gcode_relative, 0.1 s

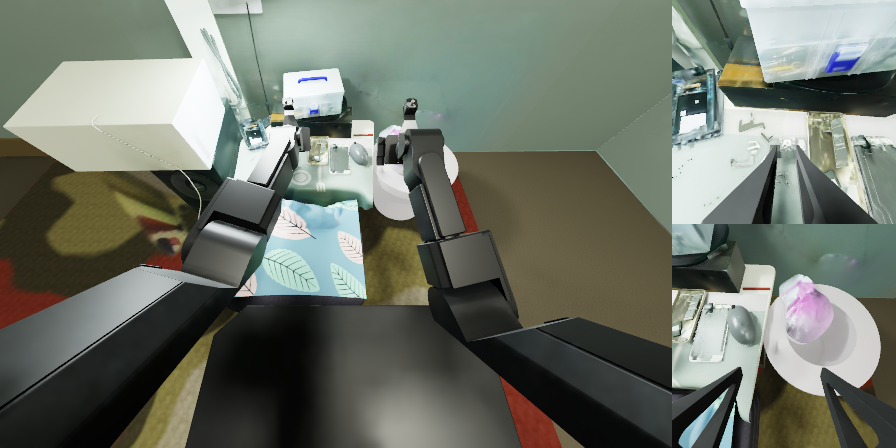R 676 -139 103, 67 0 -74, 0 -100 1, 87. L 796 156 52, 77 2 -64, 4 -100 1, 21. Base. Camera 218 26 514, 50 1 -87, 0 -100 -1

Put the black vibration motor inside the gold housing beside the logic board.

T1 G91 G1 X0.0 Y0.0 Z0.0 A0.0 B0.0 C0.0 S87.2
T2 G91 G1 X6.4 Y-10.6 Z1.2 A0.1 B-0.3 C-1.7 S9.8
